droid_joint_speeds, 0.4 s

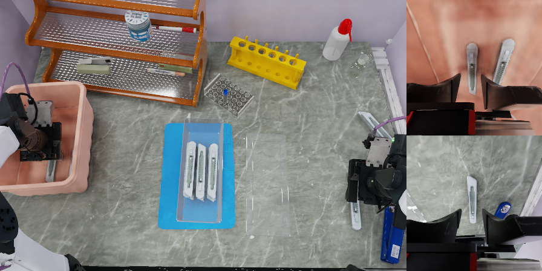R joints -18 76 41 -36 -4 -13, 226 -372 43, 33 -2 -94, -8 -100 0, 53. L joints 22 104 64 -29 1 20, 331 455 21, 34 11 -94, 7 -99 -9, 53. Camera 14 -5 845, 42 3 -91, 2 -100 -3

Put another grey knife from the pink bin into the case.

[0.00, 0.04, -0.10, 0.15, 0.00, 0.00, 0.38, 0.00, 0.00, 0.00, -0.01, 0.00, 0.00, 0.86]
